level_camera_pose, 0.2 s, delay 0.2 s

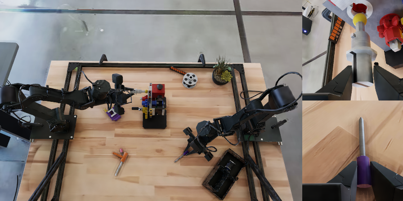R 168 1017 183, -63 65 -43, -61 -7 79, 12. L -95 902 449, 80 44 41, 0 69 -72, 18. Camera 1030, 0 91 41, 100 0 0
R542754296437565457439493579012 L476726362580544541500569428018

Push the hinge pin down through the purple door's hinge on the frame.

R542753296437565457439493579000 L476726362580544541500569428000
